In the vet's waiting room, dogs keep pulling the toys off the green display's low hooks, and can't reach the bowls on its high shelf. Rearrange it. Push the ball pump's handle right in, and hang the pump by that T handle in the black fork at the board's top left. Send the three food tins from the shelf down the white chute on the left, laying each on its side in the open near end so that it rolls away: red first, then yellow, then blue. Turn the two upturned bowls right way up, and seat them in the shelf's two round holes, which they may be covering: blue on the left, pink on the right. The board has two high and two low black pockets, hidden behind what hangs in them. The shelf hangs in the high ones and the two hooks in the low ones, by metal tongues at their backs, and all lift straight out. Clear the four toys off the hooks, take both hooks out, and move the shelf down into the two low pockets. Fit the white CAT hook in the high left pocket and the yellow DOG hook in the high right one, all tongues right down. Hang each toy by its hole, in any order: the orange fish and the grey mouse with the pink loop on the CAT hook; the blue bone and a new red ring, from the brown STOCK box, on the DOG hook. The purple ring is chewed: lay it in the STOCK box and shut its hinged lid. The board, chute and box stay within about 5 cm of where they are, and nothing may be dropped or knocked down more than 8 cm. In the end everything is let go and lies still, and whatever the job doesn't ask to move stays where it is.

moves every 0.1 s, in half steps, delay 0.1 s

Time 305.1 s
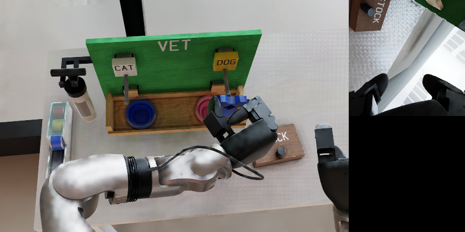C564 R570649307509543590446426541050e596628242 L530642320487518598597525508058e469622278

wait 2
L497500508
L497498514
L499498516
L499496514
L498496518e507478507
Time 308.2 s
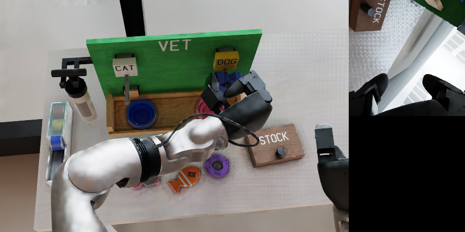C564 R570649307509543590446426541050e596628242 L530642332487519597596525508058e474618280

L499504512
L497502508500498502530
L498502502500500502530
L500502500500500502524
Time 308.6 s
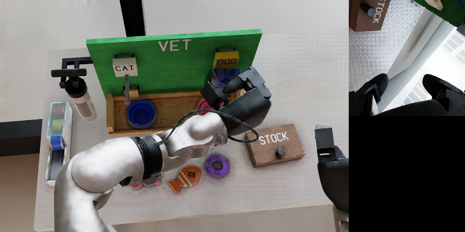C564 R570649307509543590446426541050e596628242 L529642334486518597596525509064e475618280

L500500502500500500515
L500500502500500500510
L500500500500500500507
L500500500500500500506
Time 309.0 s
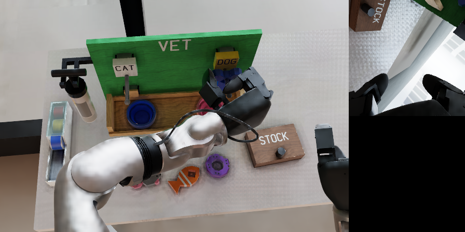C564 R570649307509543590446426541050e596628242 L529643334486518597596525509078e475618280

L500500500500500500505
L500500502500500500505
L500500500500500500505
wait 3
R494518499501494486491 L502500476
R488534501501488472491 L505500448
R484544501501484462493 L492514435493494489473
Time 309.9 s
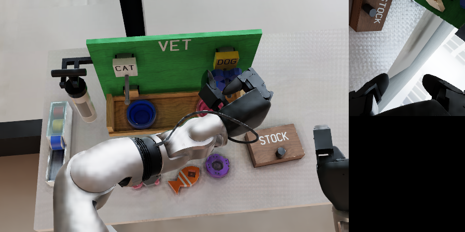C564 R570650307509543590443428540047e595628242 L529643332485519597596525510080e474618280

R484546501499484462500 L478526436488488477473
R486548499499486462500 L464532453485482467481
R486546501499486462500 L463528465485480465491
R488546501499486462500 L463528470482476460500
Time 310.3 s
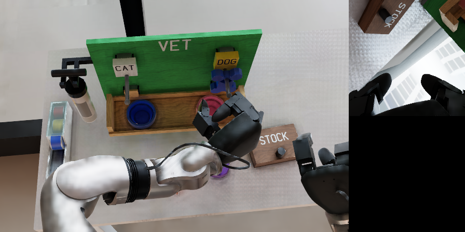C564 R567658307510540591425443533043e594631245 L524649322479530593597514518058e469623277

R488546501499486462500 L460528472480472456500
R488546499499486462500 L460526472480470454500
R486546499499486462500 L462524472480470456500
R488546501499486462500 L464522473480470456500e488530477
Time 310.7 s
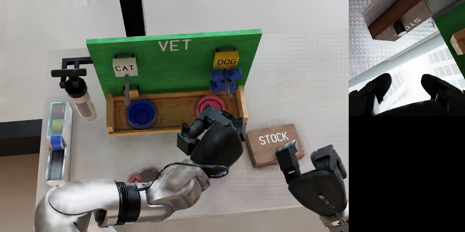C564 R564666307510538592412461526043e592634248 L516656317472549582593493536057e465631272

R488546501501484464500 L464522473478470456500e490528477
R488546501501484462500 L464528473476470456500
R488546501499486462500 L465532471472470455500
R488546501500486460500 L468526475476468456500
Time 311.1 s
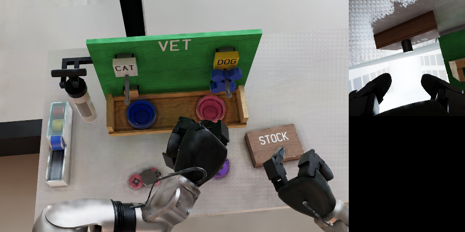C564 R562673307510536593404480518043e589637251 L509662312472568568580477555057e463637267

R488548501500486460500 L470522475476468456500
R494532499501490472500 L474524478476468456500
R500516500499494486500 L476522478476470456500
R504504500 L474524480476468456500
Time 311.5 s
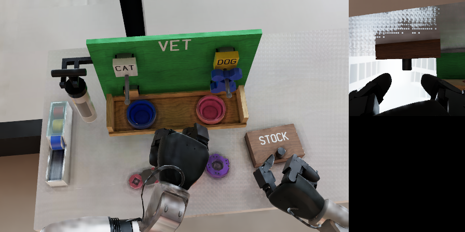C564 R559680307509534594401499510043e586639253 L503667308479584551559469575057e462642261

L476522480476470456500
R504500502 L476522482476468456500
R504500502 L478522482478468456500
R504500502 L479522484478468456500e504528452
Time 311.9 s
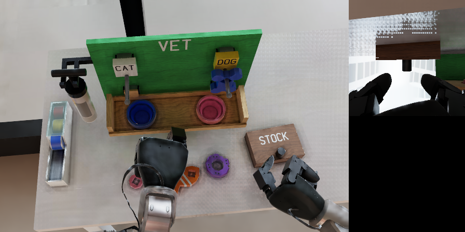C564 R559680307509534594400499509043e586639253 L498672305494594534533470590057e461647255

R504500502 L481522486478470456500e507528450
R504500502 L481520492480470456500
R504500502 L482518494480470456500
R504500502 L482520494480470454500
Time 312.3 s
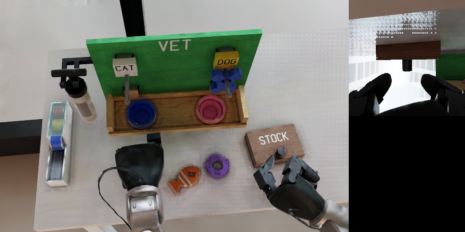C564 R559680307509534594400499509043e586639253 L492677303513597520504479598057e462651247

R502500502 L482522496480470454500
L482524498482470456500
L482524500482470458500
L490516499488482473500
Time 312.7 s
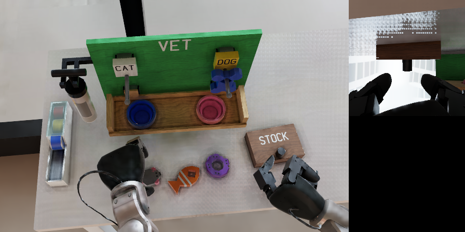C564 R560680307509534594400500509043e587639253 L488682302535593513480495598057e464654242

L500506500497496488500
L506500497
L511500495
L511500495
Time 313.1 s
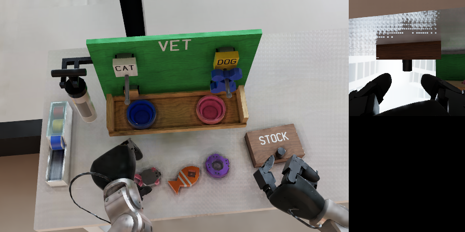C564 R560680307509534594400500509043e587639253 L486683303542590512473500596057e465654241

L508498497
L511498495
L511498495
L511498495
L511498495
L511498495
L506500497
hold
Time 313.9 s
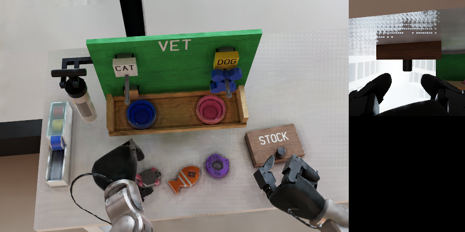C564 R560680307509534594400500509043e587639253 L487683302543590511474500597057e465654241

hold
hold
hold
R503508512 L500514500500498500500
R504514520 L500524502
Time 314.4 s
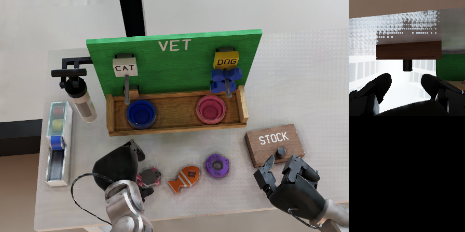C564 R560680307509534594400500509043e586639253 L487683302543590512475500597057e465654240

R504516526 L500530502
R504512522 L502526502
R504510518 L504522500
R505508514 L504518500
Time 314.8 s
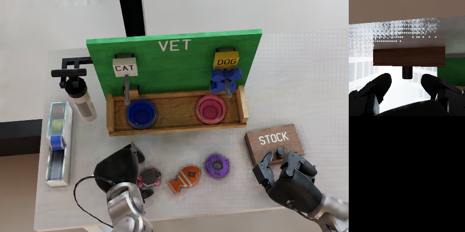C564 R560683311508534594400501509043e583642255 L487688303542590512474499597057e467655239

R503508514 L504518498
R503508516502502502500 L504518498
R501506514 L506516501
R503502508500504500465 L506512501498498498479
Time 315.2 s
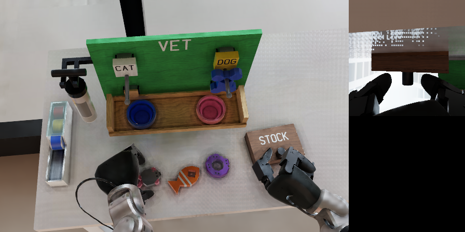C564 R560685313509534594400500509043e581643256 L487690303542590512474499597057e467656239

R502500504500502500465 L504508498498498498479
R498500502500500502476 L504506498498500498463
R498500500500500502490 L506504499498500498471
R498500500500500502494 L506502499498500498482
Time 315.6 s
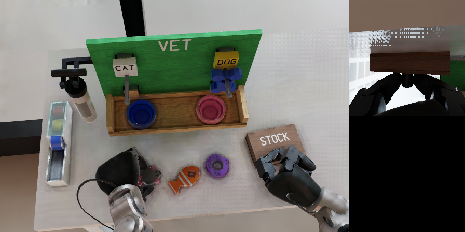C564 R561685314510534594400501510015e581643256 L487691303541590512474499596032e468656239

R498500500500500502494 L504502498498500498485
R498502500500500502494 L504502498498500498485
L504502498498500498485
L504502498
L504502498
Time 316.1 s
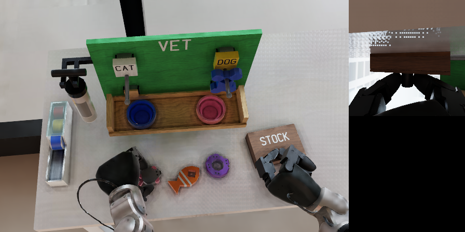C564 R561685314509534594400501510015e581644256 L487691303541590513473499596032e468656239

L504502498
L504502498
L504502498
hold
R500492504484500497490 L502478500504506504490
R499482510468500495490 L500456500507510509490
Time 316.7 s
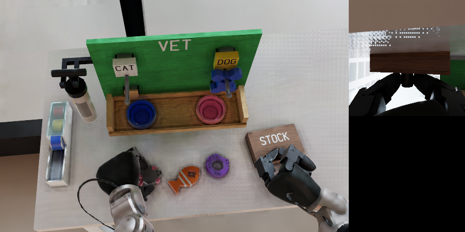C564 R561685314510535593401500510015e581642256 L488691303542590512474500596032e468656239

R491478511457498492490 L496450504518520522490
R483478509454498494490 L493458509529528533490
R481478510454498494490 L493468509533534539490
R483478511452498496490 L497468512535538539490
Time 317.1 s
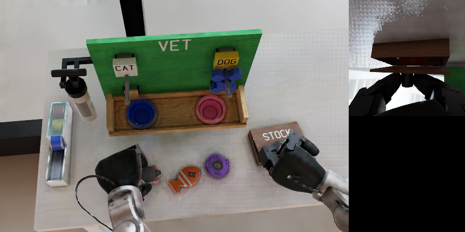C564 R562681317513556582401508511015e588631260 L487686302532594515486489598032e463654239

R485480513452498496490 L495466512535538539490
R489480515452498496490 L497462514534538541490
R488480517454498496490 L497460516534538541490
R490482517454500496490 L495460516534536541490
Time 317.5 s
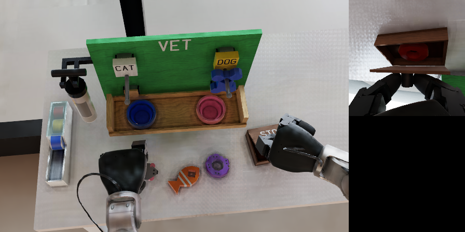C564 R560677320515576563401515506015e589621265 L486681303514596526513472595032e457651239

R496484522454502494490 L495460516535536539490
R498484524454502494490 L495458516535536539490
R498486524454502494490 L496456518534536541490
R500486524454502494490 L496454518532536541490
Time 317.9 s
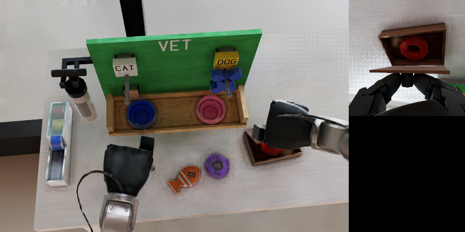C564 R558675323518590541402520500015e585617272 L485676305500591541541463583032e452646240

R505490514470504495526 L496454518532536541490
R510494505484504499526 L494454518532536541490
R503472492498502502519 L496452518534536541490
R495444491504502502513 L494450520532536541490
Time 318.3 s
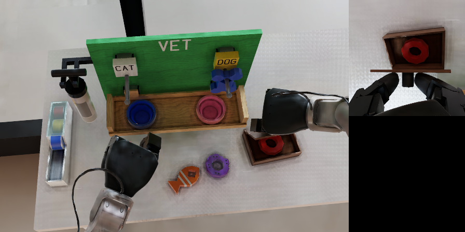C564 R558674324521595524403522496024e579615277 L484670308489582557567463565032e447641243

R497438468513496511512 L492450519532536541490
R503446450520492522510 L492450521532536541490
R503472444530486529508 L492450521532536543490
R495486449535480529507 L492448521532534543490
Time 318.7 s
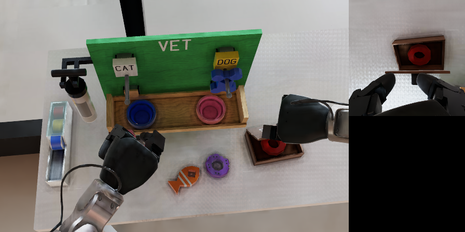C564 R562668316515595528401517498032e588611270 L483662311486567573587472542032e444634245

R490512481544478526506 L492448521532534543490
R487528507548478524505 L492448521532532541490
R488542539553480519505 L490448521530530541490
R497548556551486513505 L488448521531530539490
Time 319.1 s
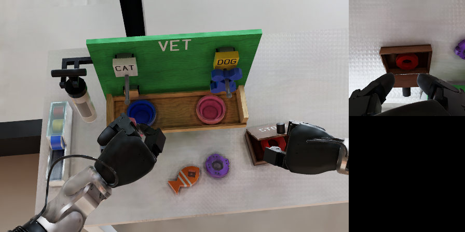C564 R559673310494588547401501487033e591615264 L483654314489550586598490519032e441627247

R502520564540494506505 L491462515520518526490
R508492563526500500505 L491478511511508513490
R507472559514500499505 L491486507506500505490
R501466556508500499505 L491484509506498503490
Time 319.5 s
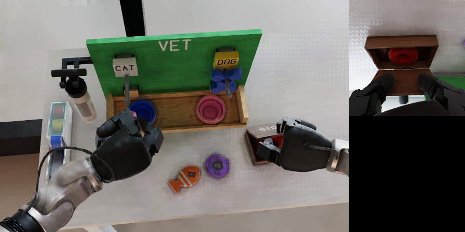C564 R557678320487577562402498481033e586624268 L483651315493541591600502507032e440624249

R501470556506502499505 L491484509506498503490
R501474554504504500505 L491484509506498503490
R503480538504504500505 L491484507506498503490
R508484523504504500505 L491484507506498503490
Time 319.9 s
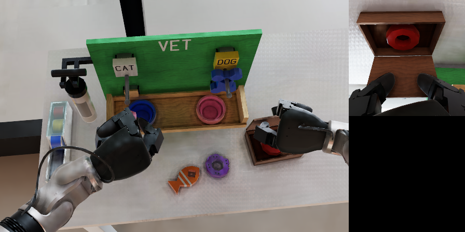C564 R556675326487577562402499481033e582624272 L483651315493541591600502507032e440624249

R505486512504502500505 L491484507506498501490
R503486512506502501505 L491484509506498501490
R501486512506502501505 L491484509506498501490
R501486512506502501505 L491484509506498501490
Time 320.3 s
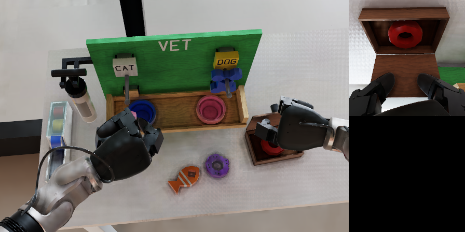C564 R557675327488578562402499482033e582624273 L483651315493541591600502507032e440624249

R501486512506502501505 L491484509506498501490
R501486512506502501505 L491486509506498501490
R501486512506502501505 L491484509506498503490
R501486512506502501505 L491484509506496501490
R501486512506502501505 L493484507506498501490
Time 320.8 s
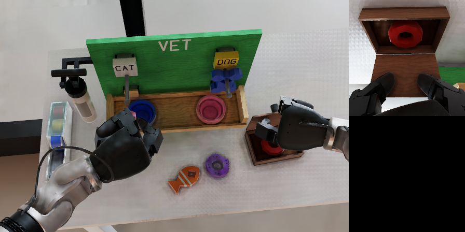C564 R557675327488577562402499482033e582624273 L482651315493541591600502507032e440624249

R501488510504502500505 L493484507506498501490
R501490508504500500505 L493484507506498501490
R502494504502500500505 L493484507506498501490
R502496502502500500505 L491484507506498501490
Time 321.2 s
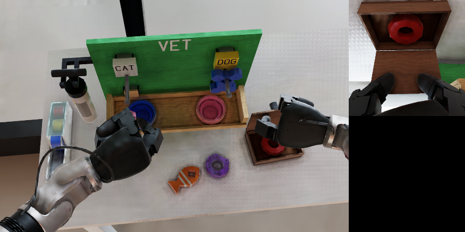C564 R557674329488576564402499482033e581624273 L483651315493541591600502507032e440623249

R500496502500500500505 L491484507506498501490
R500496502500500500505 L491484507506498501490
R502498502500500500505 L491484507506498501490
R502498500500500500505 L491484509506498501490
R502498500500500500505 L493488507506498501490
R500498500500500502505 L495492506
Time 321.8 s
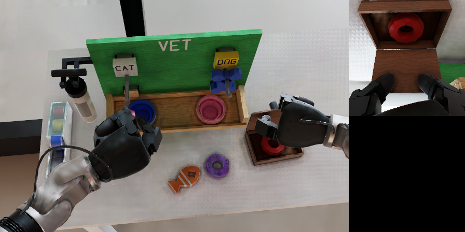C564 R557674329488576564402500482033e581624273 L482650316493540591600502507032e440623248

R502498500500500500505 L495492506
R500498500500500500505 L498494504
R500498500500500500505 L498494504
R502498500500500500505 L498494504
R502498500500500500505 L499492510
R502498500500500500505 L503492514
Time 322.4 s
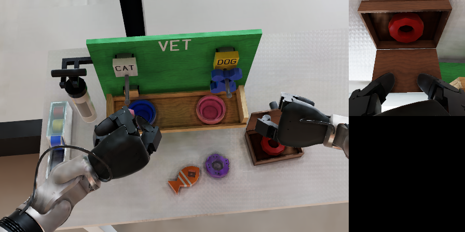C564 R557674329488576564402499483033e582624273 L482649316493539592600502507032e440623249

R502498500500500500505 L503494514
R502498500500500500505 L501496510
R502500500500500500505 L499498506
R500500500500500500505 L500496504
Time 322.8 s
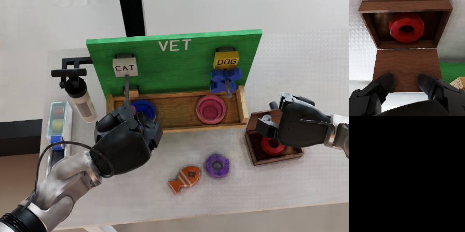C564 R557674329488576564402500483033e582624273 L482649317492539592600502507032e441624250

R500500500500500500505 L500496504
R498500500500500500505 L500496504
R500500500500500500505 L500496504
R500500500500500500505 L500496504
R502500500500500500505 L500496504
R500500500500500500505
R500500500500500500505
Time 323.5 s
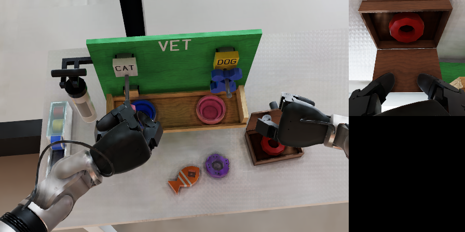C564 R557674329488576564402499483033e582624273 L482649318492539592600502507032e441624250

R498500500500500500505
R500500500500500500505 L499498506
R500500500500500500505 L499498512
R502500500500500500505 L499498516
R500500500500500500505 L499498514
R500500500500500500505 L499500514
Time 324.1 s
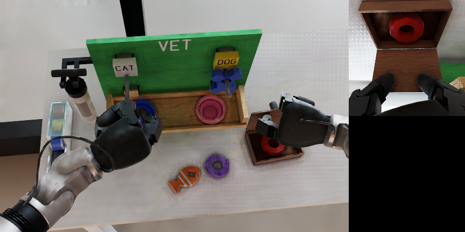C564 R557674329488576564402499483033e582624273 L482648320492538592600503507032e442624251

R500500500500500500505 L497500514
R500500500500500500505 L497498516
R500500500500500500505 L497498514
R500500500500500500505 L499498514
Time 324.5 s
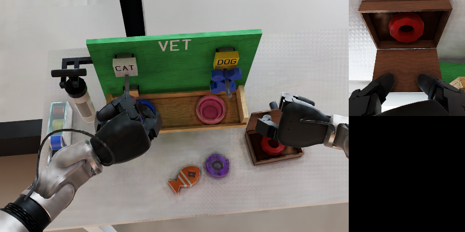C564 R557674329488576564402499483033e582624273 L482648322492538592600503507032e442624253

R500500500500500500505 L499500516
R500500500500500500505 L498500518
R500500500500500500505 L497500514
R500500500500500500505 L497498514
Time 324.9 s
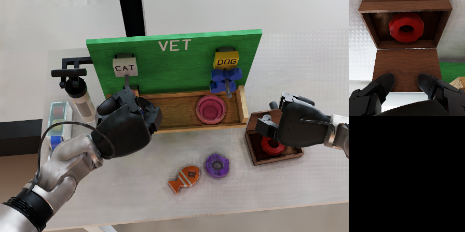C564 R557674329488576564402499483033e582624273 L482648325492538592600503507032e443625255

R500500500500500500505 L497498514
R500500500500500500505 L499498516
R500500500500500500505 L497500514
R500500500500500500505 L497500514
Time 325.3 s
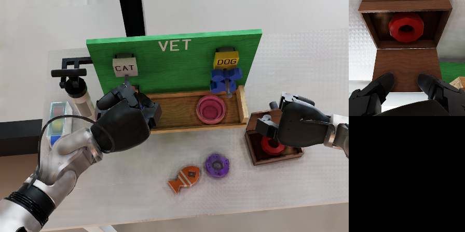C564 R557674329488576564402499483033e582624273 L482648327492538592600503507032e444625256

R500500500500500500505 L497498516
R500500500500500500505 L498498518
R500500500500500500505 L497500514
R500500500500500500505 L497506510
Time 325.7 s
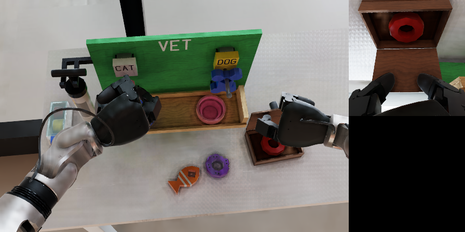C564 R557674329488576564402499483033e582624273 L482648330492538592600503507032e446625258

R500500500500500500505 L497510508
R500500500500500500505 L499508508
R500500500500500500505 L499502506498500498524
R500500500500500500505 L498500502498500500524
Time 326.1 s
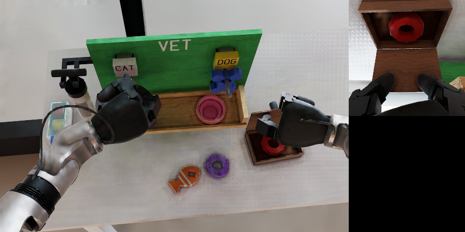C564 R557674329488576564402499483033e582624273 L482649331492539592600503507032e447626259

R500500500500500500505 L498500500498500500516
R500500500500500500505 L500500500500500498512
R500500500500500500505 L498498500500498498509
R500500500500500500505 L498498500500498498507
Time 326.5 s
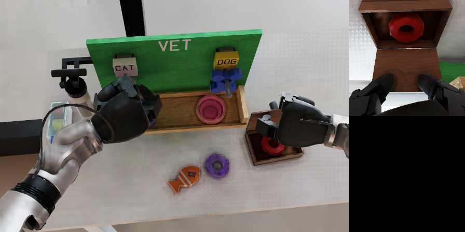C564 R557674329488576564402499483033e582624273 L482649331492539592600503507043e447626259

R500500500500500500505 L498500500500500498506
R500500500500500500505 L498500500500500498506
R500500500500500500505 L498500500498500500505
R500500500500500500505 L498500500498498500505
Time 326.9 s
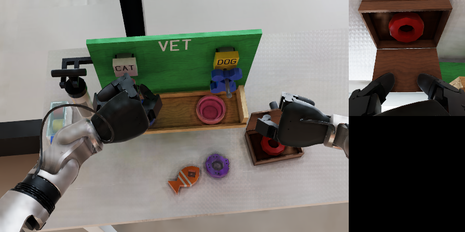C564 R557674329488576564402499483033e582624273 L482649331492538592600503507045e447626259

R500500500500500500505 L498502500498498500505
R500500500500500500505 L498500500500500498505
R500500500500500500505 L498500500500500498505
R500500500500500500505 L498500500500500498505
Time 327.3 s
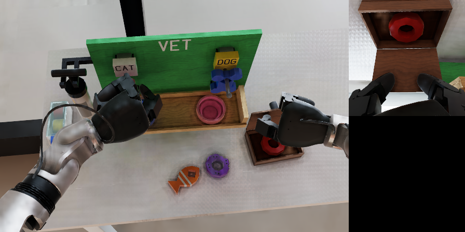C564 R557674329488576564402499483033e582624273 L482649331492539592600503507045e447626259

R500500500500500500505 L498500500498498498505
R500500500500500500505 L498500500498498500505
R498488476498502502505 L500502476498498500505
R496476451494504503505 L502502452500500500505
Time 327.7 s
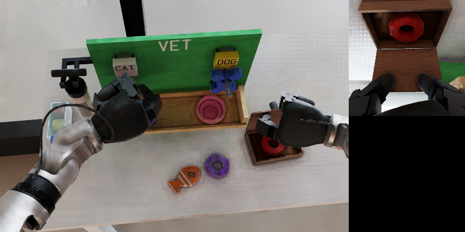C564 R557673328489576564401500483033e582623272 L481649331492539592600503508045e446626258

R464492436481516514523 L486502432499498490500
R426516435470526525523 L472502427500496480500
R413526442463536529518 L446502431501486466500
R418522450463540527513 L431496438504478454500
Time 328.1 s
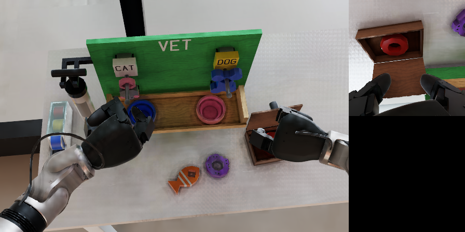C564 R552673318490583555400491496045e588621267 L477652319491542590599497511045e441625249

R418520456462540525509 L426492447505472450500
R415522460462538525507 L430486453506470452500
R419520465460538522506 L438484458508470455500
R424518469458538522506 L439484460510468455500
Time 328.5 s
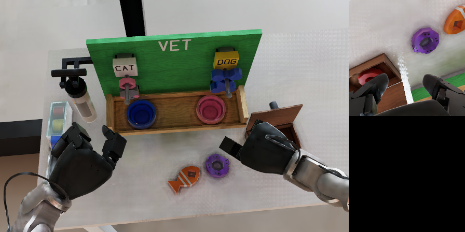C564 R538678311489592537405480523051e587626266 L465652309489544589592470526045e438625238

R430516474458536520505 L445486465510470459500
R436514478460534516505 L447486467508470461500
R440514480459534514505 L447486467508470461500
R438514480457536514505 L445488463508468457500
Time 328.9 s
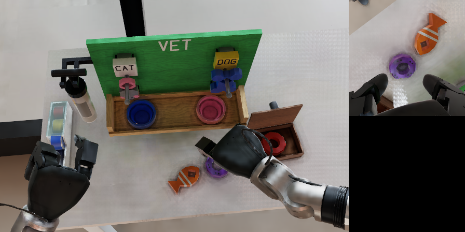C564 R525681306484598516415479548051e581634268 L455650303483542589575447539045e438625232

R441512483453536514505 L445490463508468457500
R445512485453536514505 L445490463508470459500
R455510490453536510505 L466492477506482474500
R456508494455534508505 L485496489503492488500e504506480
